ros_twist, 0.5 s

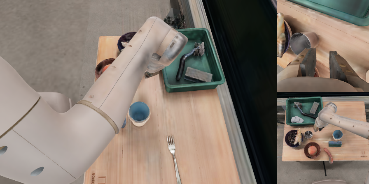R 569 87 119, -7 32 -95, 33 -89 -32, 27. Camera 502 -329 754, 4 45 -89, 100 -7 0

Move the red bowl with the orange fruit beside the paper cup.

twist: {linear: {x: -0.113, y: -0.015, z: -0.026}, angular: {x: 0.06, y: 0.10, z: 0.26}}
gripper: {position: 0.026}
